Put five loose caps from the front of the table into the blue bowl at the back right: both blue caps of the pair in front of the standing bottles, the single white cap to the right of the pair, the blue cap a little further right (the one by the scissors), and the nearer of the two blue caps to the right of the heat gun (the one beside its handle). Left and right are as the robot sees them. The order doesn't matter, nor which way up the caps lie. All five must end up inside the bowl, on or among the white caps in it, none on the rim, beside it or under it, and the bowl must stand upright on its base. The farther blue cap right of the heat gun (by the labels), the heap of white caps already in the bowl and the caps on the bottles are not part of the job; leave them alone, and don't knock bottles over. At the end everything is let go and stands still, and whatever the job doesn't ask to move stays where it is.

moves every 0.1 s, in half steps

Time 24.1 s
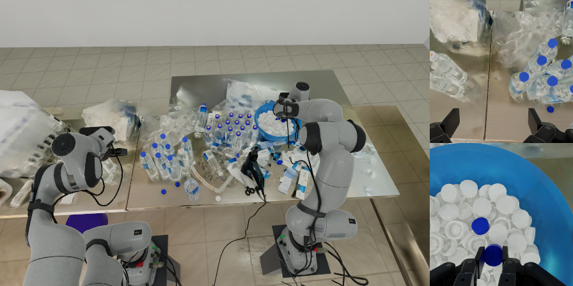C556 R603787487500598521600500499027e598669368 L381716379496589545600501507090e408669231

R498496498
R498496498
R498498498
R498498496
R498498496
R498498496
R498498496
R498498496
R498498496
R498498496
R498498496
R498498496
R498498496
R498498496
R498498496500500500523
R498498496500500500523
R498496496500500500523
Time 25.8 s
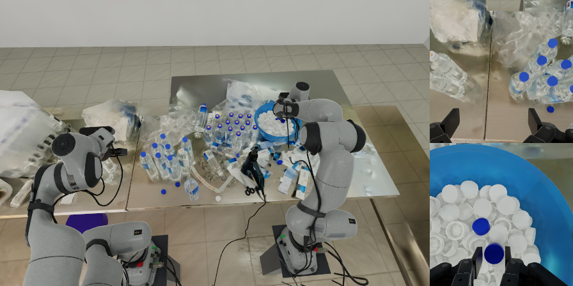C556 R603787488500598521600500500040e598669368 L381716379496589545600501507090e408669231

R498494496500500500516
R495482490
R489472485
R470446468498502500500
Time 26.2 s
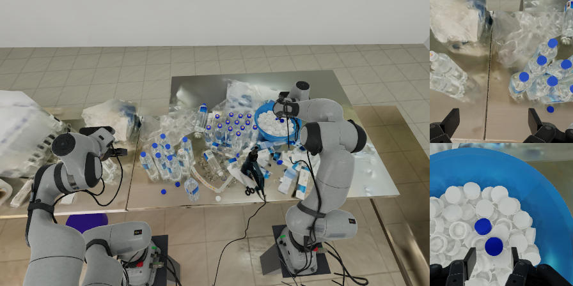C556 R602785487500598522600500500050e597667366 L381716379496589545600501507090e408669231

R455424452496504502500
R429400430494510502500
R410386413494516502500
R391388397494520502500
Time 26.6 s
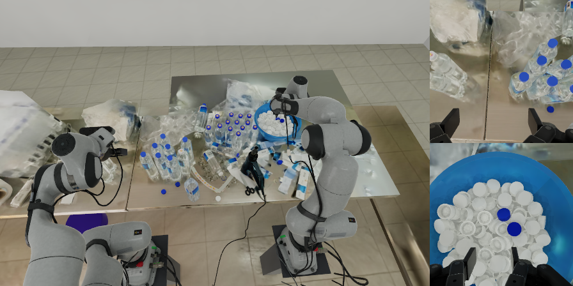C556 R591771480499598520600501498050e594660357 L381716379496589545600501507090e408669231

R382396387494522500500
R377414380492522499500
R379428380492524497500
R381444383492524497500
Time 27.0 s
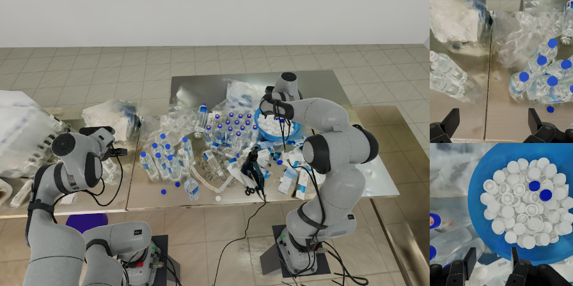C556 R569757464498599516599504489050e589650342 L381716379496589545600501507090e408669231

R382456385492526495500
R384470385492526493500
R384480385494526494500
R387492383494526494500
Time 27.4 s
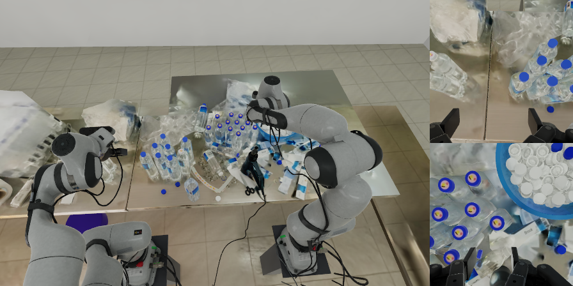C556 R547752446497599511597505478050e586646331 L381716379496589545600501507090e408669231

R391502383494526494500
R397516380494528494500
R399524378496528494500
R405536376496528494500
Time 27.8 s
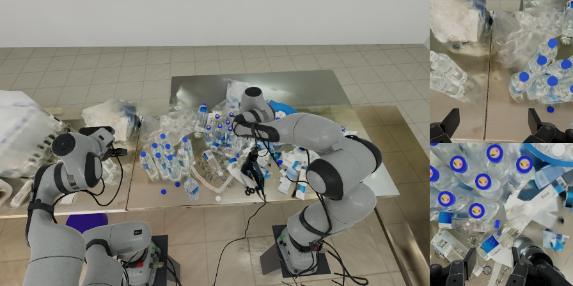C556 R528755426499600507594503467050e583645324 L381716379496589545600501507090e408669231

R409544375496528496500
R415552373498526498500
R419560375500526500500
R426570372500526502500
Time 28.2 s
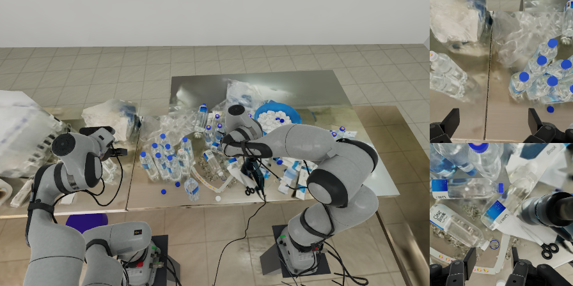C556 R513764405502600503591500458050e581644320 L381716379496589545600501507090e408669231

R430574368500526502500
R440580369500524502500
R444584371500524504500
R451586382500522504500
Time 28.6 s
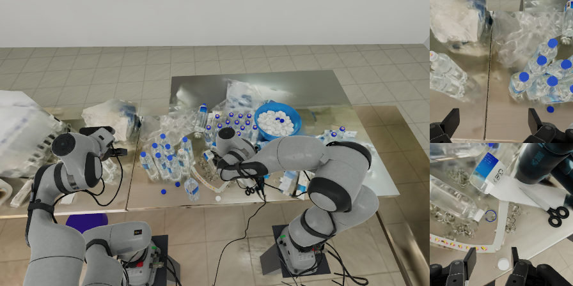C556 R504777383502600501586499449050e578644318 L381716379496589545600501507090e408669231

R456588392498520504500
R461584411498516504500
R459582427498512504500
R462572449500510504500
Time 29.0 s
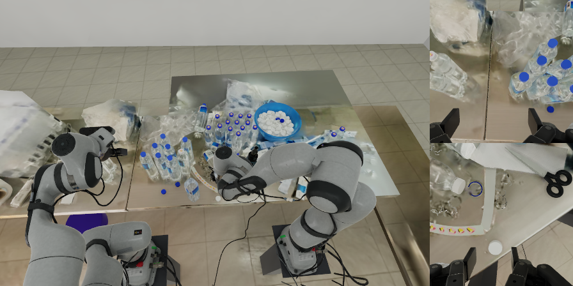C556 R501789367501600500583499445050e575645319 L381716379496589545600501507090e408669231

R465564463500506502500
R469552480
R471542486
R473534492
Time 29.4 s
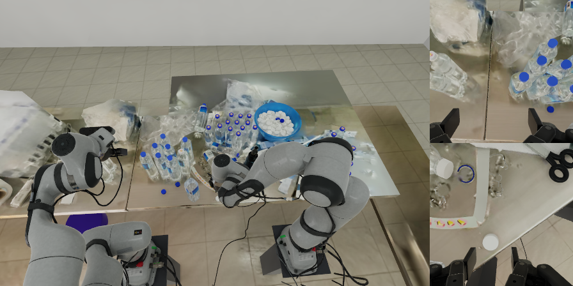C556 R499795362501600499583499444050e572647323 L381716379496589545600501507090e408669231

R474528496
R476520500
R478516504
R479512506
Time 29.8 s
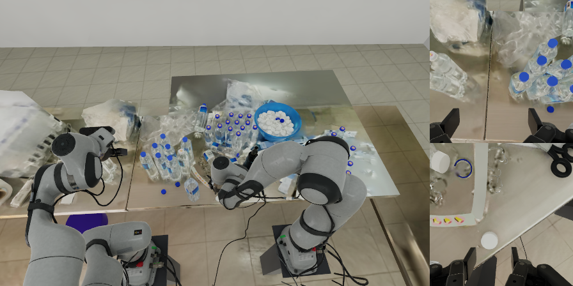C556 R499797361501600498583498444050e571647325 L381716379496589545600501507090e408669231

R479510508
R479508508
R479508508
R481508507
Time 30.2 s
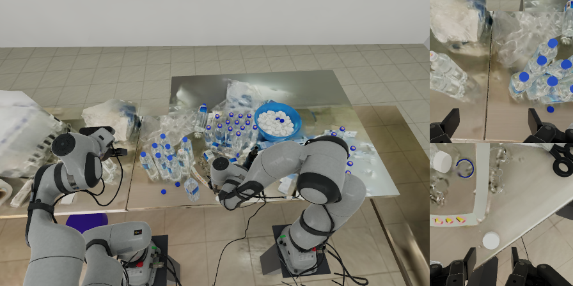C556 R498798361500600500582500443050e570647325 L381716379496589545600501507090e408669231

R485508507
R489504507
R494502506
R498500504
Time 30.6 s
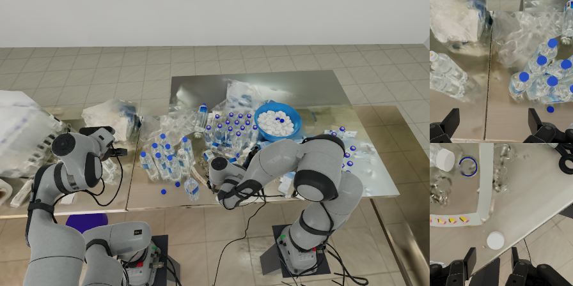C556 R496799362500600499582500443050e569648327 L381716379496589545600501507090e408669231

hold
R502496498
R504496498
R504496498
R504496500
R504496500
R504496500
R504496500
R504496500
R504496500
R504496500
R504496500
R504496500
R504496500
R504510500
R506526500
R506542500
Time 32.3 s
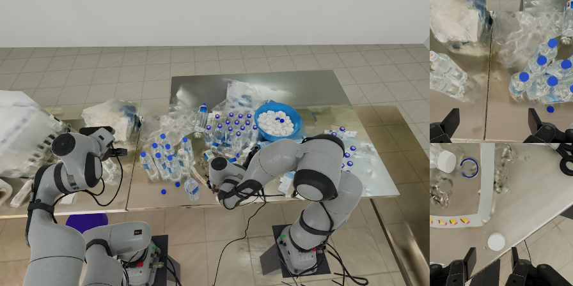C556 R496799363501600501582500443050e569649328 L381716379496589545600501507090e408669231

R502556498
R494562496
R490566493
R488560493
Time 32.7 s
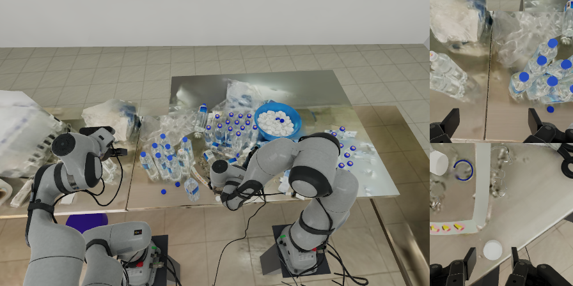C556 R498804363501600502582500443050e567650331 L381716379496589545600501507090e408669231

R486552495
R486540497
R484532497
R482526499
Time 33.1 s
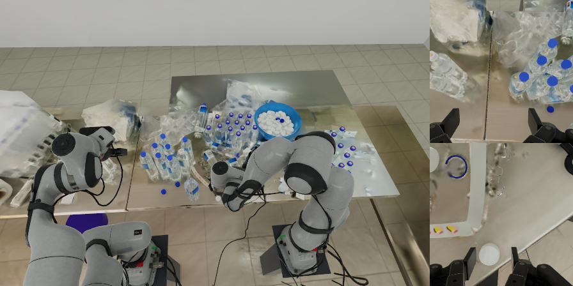C556 R499808363501600501582499443050e565652333 L381716379496589545600501507090e408669231

R482522499
R482522499
R484522501
R484522501
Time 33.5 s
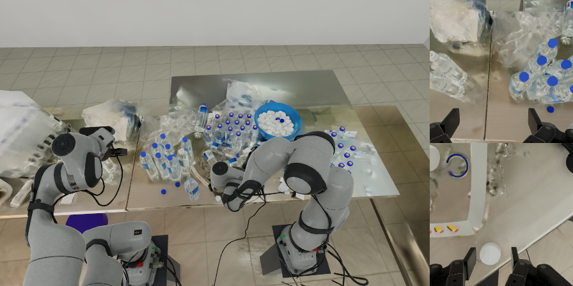C556 R498808363501600501582500443050e564652334 L381716379496589545600501507090e408669231

R486522499
R488518499
R492510499
R496502500
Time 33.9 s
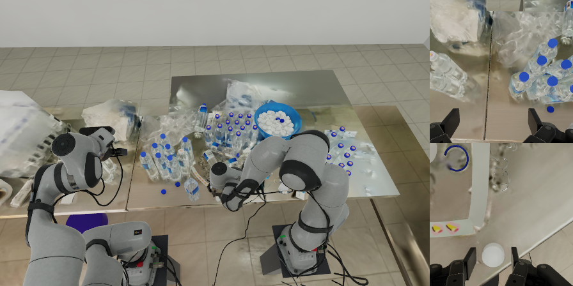C556 R496811362500600499582499443050e562654337 L381716379496589545600501507090e408669231

R500496502
R502492500
R504492500
R504492500
R506492500
R506492500
R506492500
R506492500
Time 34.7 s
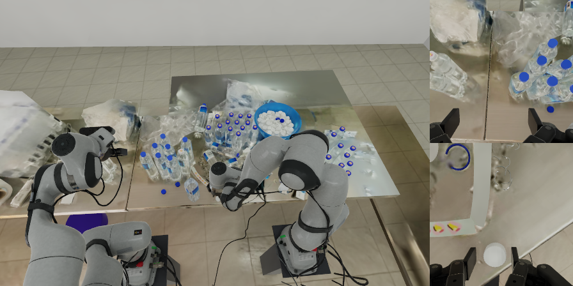C556 R496811363500600499582500443050e562654337 L381716379496589545600501507090e408669231

R506494500
R506494498
R508498497
R508498497
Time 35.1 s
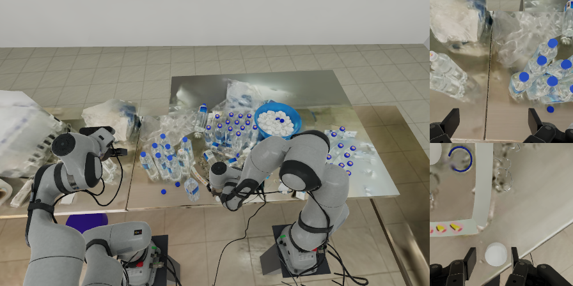C556 R496811363500600500582500443050e562654336 L381716379496589545600501507090e408669231

R506500496
R504500498
hold
hold
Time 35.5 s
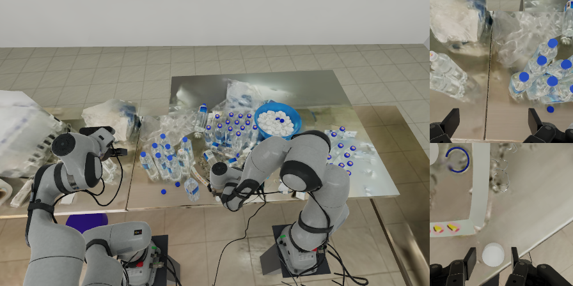C556 R496810363500600500582500443050e563654336 L381716379496589545600501507090e408669231

hold
hold
R498500500500500500460
R498500500500500500460
R498500500500500500460
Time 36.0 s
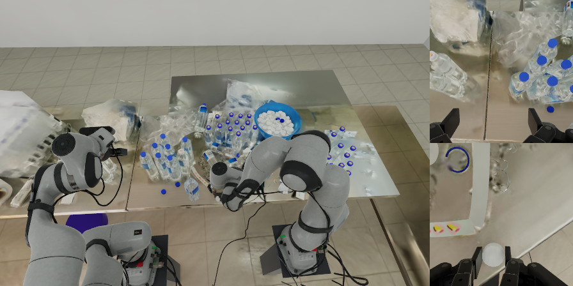C556 R496810363500600500582500443031e563654336 L381716379496589545600501507090e408669231

R498500500500500500467
R498500500500500500472
R498500500500500500472
R498500500500500500472
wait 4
R501490508
R505480518
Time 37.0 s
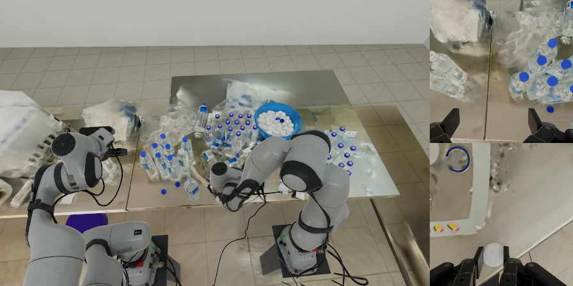C556 R496810363500600500582500443029e563653336 L381716379496589545600501507090e408669231

R509460537
R516442553
R522420574
R529404586
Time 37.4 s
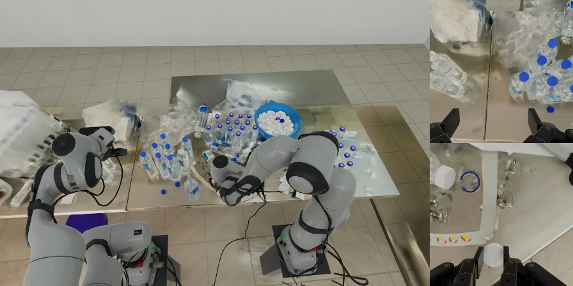C556 R499802370501600501581500442029e568650332 L381716379496589545600501507090e408669231

R536388601
R544378612
R549376616500492500490
R553376618502488500490
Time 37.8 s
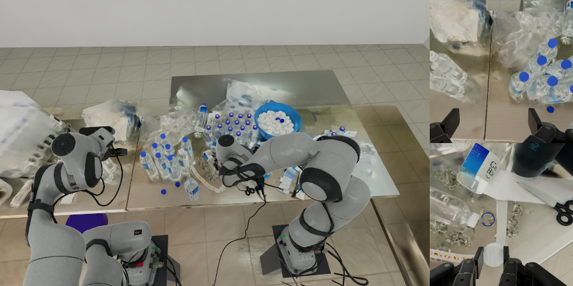C556 R506784388502600502582500443029e576646325 L381716379496589545600501507090e408669231

R557382621504484500490
R561386621504480500490
R569394624504478498490
R573398626504478498490
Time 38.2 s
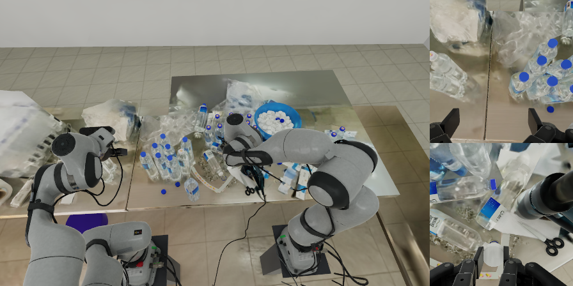C556 R516766406503600507586501450029e581644319 L381716379496589545600501507090e408669231

R582408629506476498490
R590414633506474496490
R602426634508474495490
R610436635509474493490
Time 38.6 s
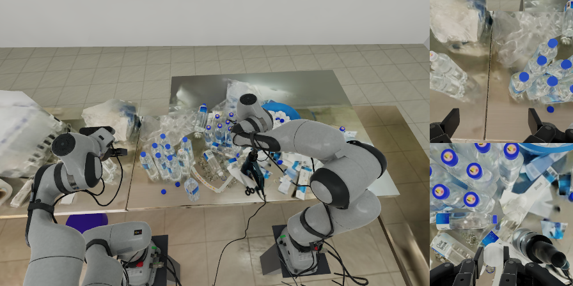C556 R530752424503599513591502459029e584643319 L381716379496589545600501507090e408669231

R620452634509474493490
R628466632507474492490
R634490631507476492490
R638512631504478494490
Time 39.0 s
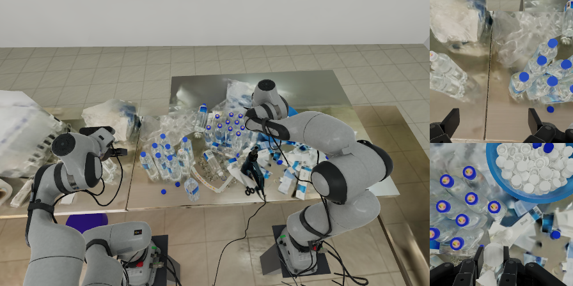C556 R550744441505598518595501468029e587644321 L381716379496589545600501507090e408669231

R639542629502482496490
R638564631502486496490
R637590627502488498490
R633604622500492498490
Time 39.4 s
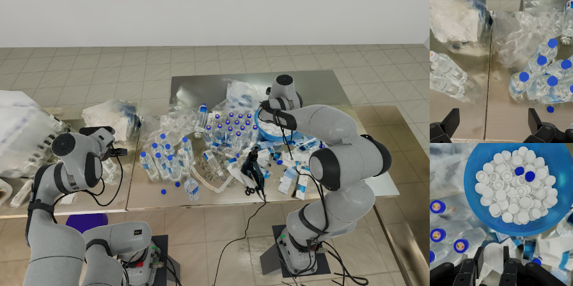C556 R572750455506598520596500473029e589646330 L381716379496589545600501507090e408669231

R624618614500492500490
R616624607500494500490
R601624596500494500490
R590622587
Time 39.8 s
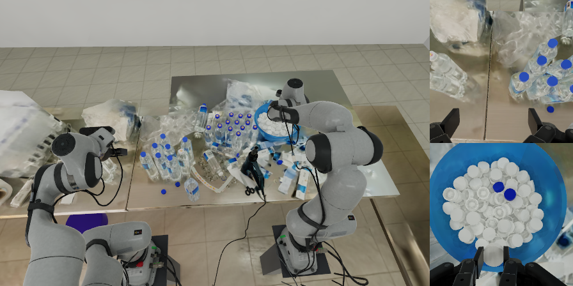C556 R590765466507598520596499473029e592651344 L381716379496589545600501507090e408669231

R572612576500494502490
R563602569500494504490
R550588560502494504490
R540578553502496504490
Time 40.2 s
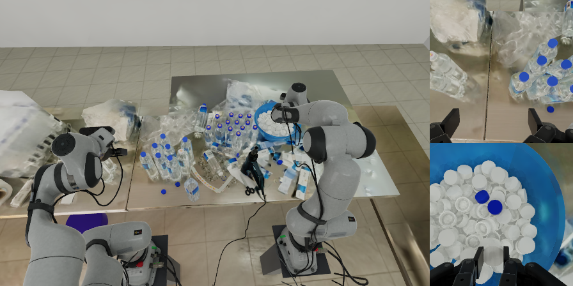C556 R599777472507598519597498474029e594657354 L381716379496589545600501507090e408669231

R531566546502496504490
R523558540502496504490
R517550535502496504490
R516546531502496504490
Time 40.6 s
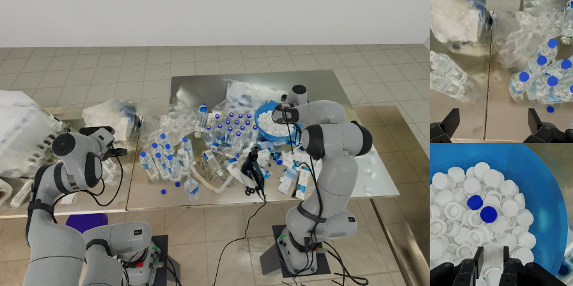C556 R602782475508598519597498474029e595660358 L381716379496589545600501507090e408669231

R514538527502496504490
R512534525502496506490
R510530523502496506490
R508528523502496504490
